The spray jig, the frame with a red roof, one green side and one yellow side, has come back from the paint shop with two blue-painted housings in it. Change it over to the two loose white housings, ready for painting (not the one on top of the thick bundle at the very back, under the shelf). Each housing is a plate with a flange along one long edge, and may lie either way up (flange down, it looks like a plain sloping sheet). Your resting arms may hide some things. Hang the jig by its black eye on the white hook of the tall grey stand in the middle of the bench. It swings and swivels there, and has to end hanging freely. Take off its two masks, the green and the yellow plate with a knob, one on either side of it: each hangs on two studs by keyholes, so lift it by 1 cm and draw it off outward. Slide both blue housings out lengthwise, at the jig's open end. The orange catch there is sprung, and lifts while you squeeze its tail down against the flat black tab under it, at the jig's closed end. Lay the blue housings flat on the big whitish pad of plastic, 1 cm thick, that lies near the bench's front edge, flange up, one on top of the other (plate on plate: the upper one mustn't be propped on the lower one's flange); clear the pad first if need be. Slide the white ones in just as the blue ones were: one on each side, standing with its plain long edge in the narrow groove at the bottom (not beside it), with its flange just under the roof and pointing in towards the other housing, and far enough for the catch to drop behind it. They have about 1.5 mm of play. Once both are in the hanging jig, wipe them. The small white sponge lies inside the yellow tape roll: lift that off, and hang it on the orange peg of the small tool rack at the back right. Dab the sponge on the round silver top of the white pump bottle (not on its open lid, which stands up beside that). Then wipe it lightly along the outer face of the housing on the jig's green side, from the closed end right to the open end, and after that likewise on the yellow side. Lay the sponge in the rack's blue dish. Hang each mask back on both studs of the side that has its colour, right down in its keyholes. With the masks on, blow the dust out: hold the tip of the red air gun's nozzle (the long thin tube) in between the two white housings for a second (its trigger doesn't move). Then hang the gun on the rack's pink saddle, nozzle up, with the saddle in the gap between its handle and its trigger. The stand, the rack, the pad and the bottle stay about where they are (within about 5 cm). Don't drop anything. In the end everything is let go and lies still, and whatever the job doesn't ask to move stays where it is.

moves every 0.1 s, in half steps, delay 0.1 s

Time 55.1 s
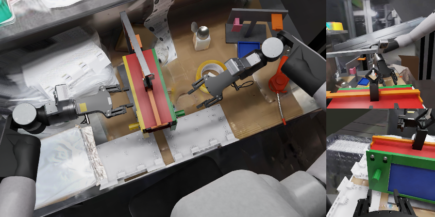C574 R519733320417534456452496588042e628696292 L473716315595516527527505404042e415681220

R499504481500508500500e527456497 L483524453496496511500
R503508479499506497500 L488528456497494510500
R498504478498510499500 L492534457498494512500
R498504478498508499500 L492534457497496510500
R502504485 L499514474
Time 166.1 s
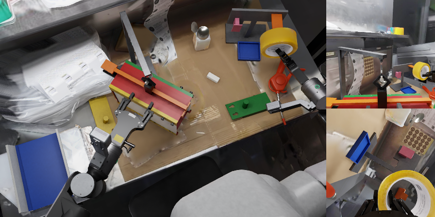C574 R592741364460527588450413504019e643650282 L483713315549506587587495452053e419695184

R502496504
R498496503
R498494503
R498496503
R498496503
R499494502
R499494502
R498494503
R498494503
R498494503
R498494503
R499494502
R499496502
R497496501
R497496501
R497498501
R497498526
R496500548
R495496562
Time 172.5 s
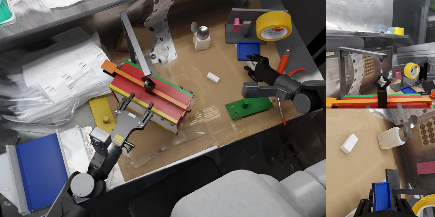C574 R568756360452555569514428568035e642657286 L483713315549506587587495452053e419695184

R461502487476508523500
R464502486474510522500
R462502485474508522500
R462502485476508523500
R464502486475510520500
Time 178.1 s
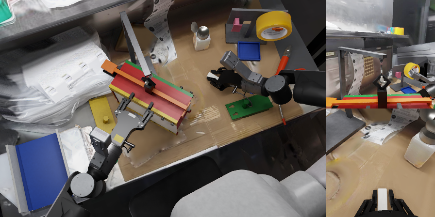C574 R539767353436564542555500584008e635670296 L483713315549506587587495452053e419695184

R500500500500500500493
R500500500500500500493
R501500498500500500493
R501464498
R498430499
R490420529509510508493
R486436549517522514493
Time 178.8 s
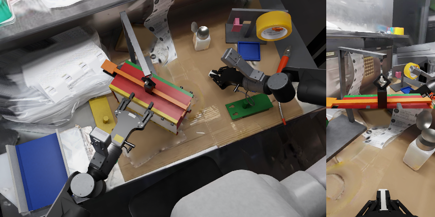C574 R539758355436563545557499582008e636668295 L483713315549506587587495452053e419695184

R486448554518526517493
R481450549518524517493
R483450550518524517493
R482452547517524519493
R485452547517524519493
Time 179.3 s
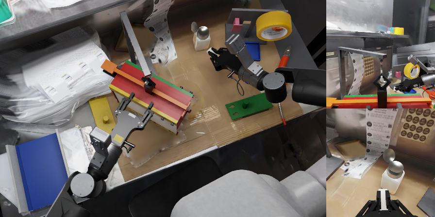C574 R536744370442543569576496565008e634670297 L483713315549506587587495452053e419695184

R485452547515524518493
R486450549515524518493
R486448549517524519493
R489468528512512511493
R492488507504502505493
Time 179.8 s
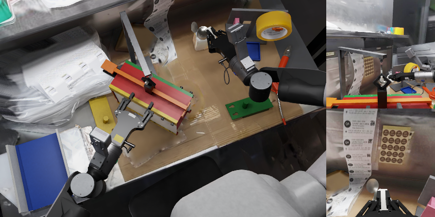C574 R533734381453526584587500549008e630676301 L483713315549506587587495452053e419695185

hold
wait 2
R494498515500510500493 L512500523
R489498528500520500493 L523500545500502500500
R478494531501522503493 L529496554
R480496528501518503493 L526498547
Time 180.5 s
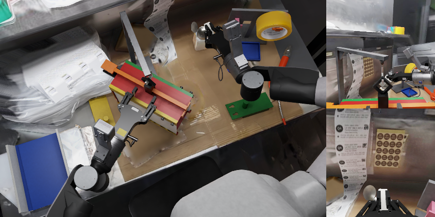C574 R533733386463525589593500538008e626680304 L486713321549506587587495451053e421699189

R484498521500512500493 L520498537500502500500
R490508517 L511500518
R492516514 L502500505
R496520511 L500502500
R497516505
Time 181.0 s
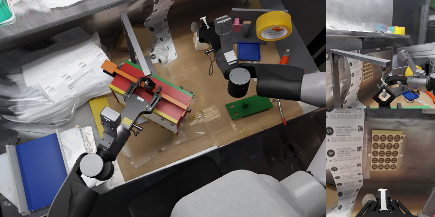C574 R530735390468525591595500533008e620684307 L488713326550506586587495450053e422703195

R499516502
R498518499
R499520497
R500516496
R499512497
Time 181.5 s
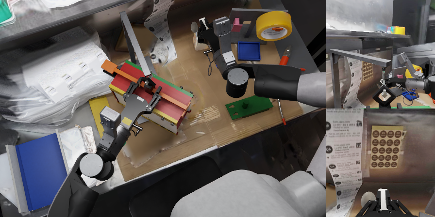C574 R530738391468525592595500533008e619686308 L488713326550506586587495450053e422703195

R499512497
R499512497
R499510497
R499506497
R499504497
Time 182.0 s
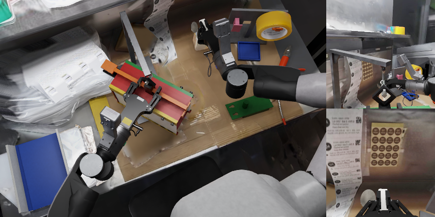C574 R530740391468525591595500533008e619686308 L488713326550506586587495450053e422703195

R499504497
R499504497
R499504497
R499504497
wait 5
R500504500
R500506500
R500508500
R501508498
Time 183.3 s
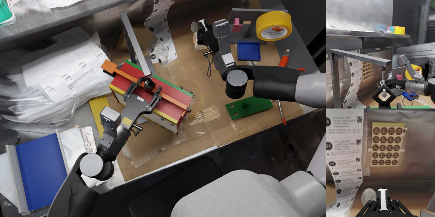C574 R530740391468525592594500533008e618687308 L488713326550506586587495450053e422703195

R501508498
R502508497
R502508497
R502508497
R502508497
R502508497
R504506498
R501506498
R501506498
R504506498
R504506498
R501506498
R501476498 L500500500500500500460
R503446499 L500500500500500500460
R501450503 L500500500500500500460
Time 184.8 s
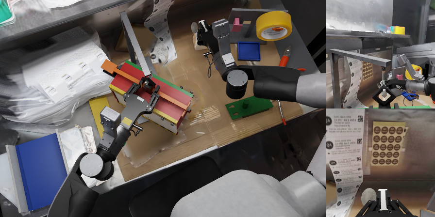C574 R530738389468528591594499533008e619686307 L488713326550506586587495450022e423703195

R476456498495494513493 L499502502500488500478
R455468482483488522493 L498502503500476500479
R445464480482486527493 L505504498500474500479
R444470482482484527493 L506504497500476500479
R444482482479484525493 L506504497499488497490
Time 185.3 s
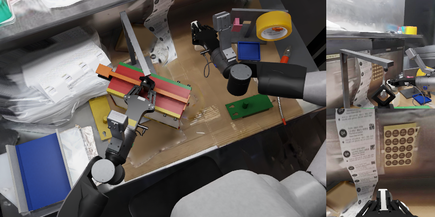C574 R520734384454534582589521541008e621683307 L487712327533505594594497467022e424706195

R445486483479486525493 L506504497
R444490482480486523493 L502502497
R445496483478486522493
R448500482476486521493e492520498
R450500483476486521493e492522498
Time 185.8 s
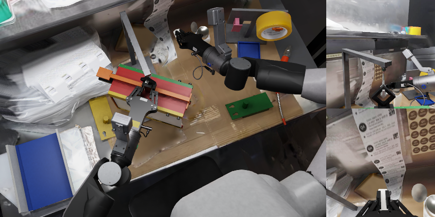C574 R506735378437540566576547545008e620684307 L488713327532505594595495468022e425707195

R452504480476486523493
R452504480476486523493
R454502481475486520493
R455502479475486520493
R455500479475488520493
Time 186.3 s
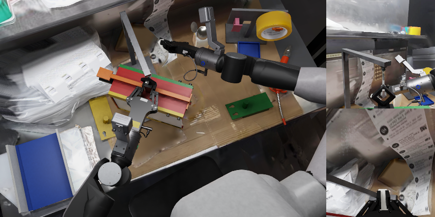C574 R494738370421541546559570540008e617689308 L488713326533505594594495468022e426707195

R455502479475488520493
R456500477475486520493
R457502478474486517493
R457502478474486517493
R456498477473486519493e468534500
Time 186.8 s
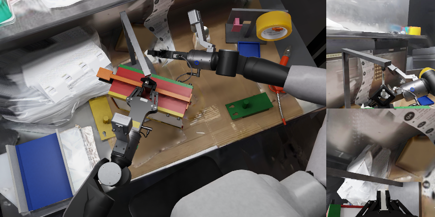C574 R483742362410536524542587526008e611694309 L488713326533505594595495468022e425707195

R456498480473488519493e464538498
R459500483474490517493
R474498492485494510493
R478494499487494511493
R475490500484494512493
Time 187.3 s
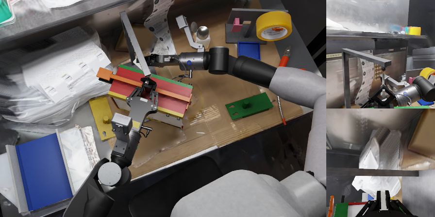C574 R475744356405528509529595510008e603700309 L488713326533505594595495468022e425707195

R474492501485494510493e467528493
R480488503491496508493e475528491
R485494503489500507493
R489498499490498506493
R488496500492498507493
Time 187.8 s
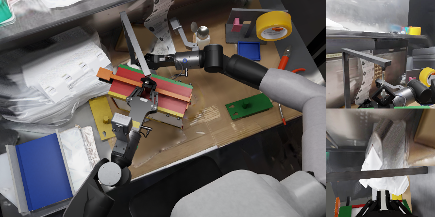C574 R471744354403523501523597500008e597705308 L488713326533505594595495468022e425707195

R487494502491498508493e478520490
R487494499489498507493e475524488
R489496503492500507493
R495496504
R498492508
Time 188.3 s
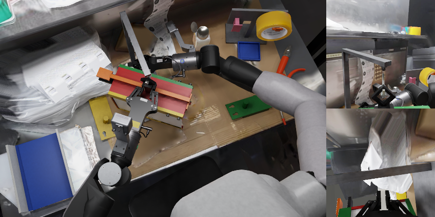C574 R468745353402519498519598493008e594709307 L488713326533505594595495468022e425707195

R501490507
R501490507
R499490506
R499490506
R501490507
R501490507
R499490506
R499490506
R499490506
R501490507
R501490507
R500492504
R500492504
R500492504
R499494506
R499494506
R501494507
R500492504
R500492504
R500492504
R499492506
R499492506
R500494504
R500494504
R486494488
R474494474501500498493
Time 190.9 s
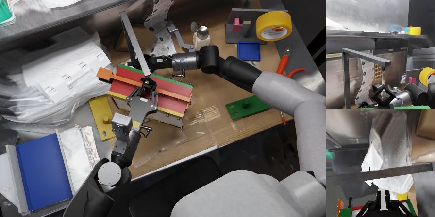C574 R467744353402519499519598493008e593709306 L488713326532505594595495468022e425707195

R475496472
R481496480e490520485
R491500488e492520482
R495496493
R509496489
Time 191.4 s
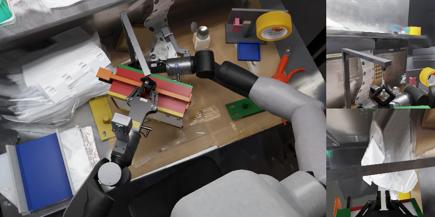C574 R464744349402519499519598493008e593712303 L488713326532505594595495468022e425707195

R519496483
R535498479
R547498474e544508472
R554500473e548508468
R555500472
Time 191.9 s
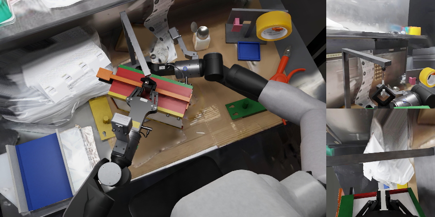C574 R473743346402519499519598493008e601712300 L488713326532505594595495468022e425707195

R555502472
R555500472
R554500471
R553500472e545492470
R554500471e543494469
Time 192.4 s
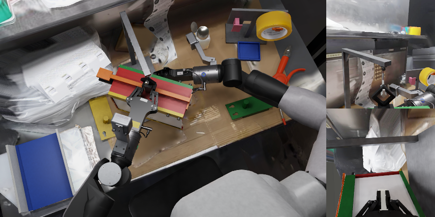C574 R487742341402519499519598494008e614708295 L488713326533505594595495468022e426707195

R555502472
R556502470
R556502470
R554502471
R554502471e539474476
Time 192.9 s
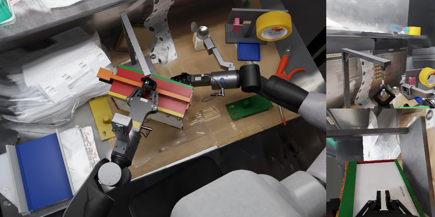C574 R502741335402519499519598494008e626702289 L488713326533505594594495468022e426707194

R554502471e538472473
R555502472
R556502470
R556504470
R563504483
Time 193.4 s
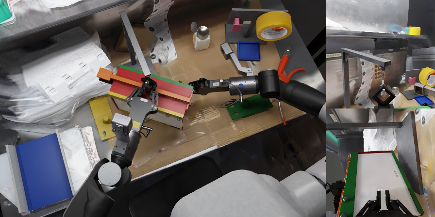C574 R515741330402518499518598493008e635692285 L488713326533505594594495468022e426707194

R567504495
R544504504e513476494
R528498491516502493493e520456493
R521484475530506492493
R515488474520502493493
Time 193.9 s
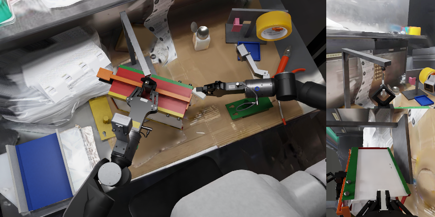C574 R524738328402521504521598505008e638677287 L488713326533505594595495468022e426707195

R514496467516500493493
R517490478522504494493
R515492469519502490493
R510506474509498492493
R508504477508498493493
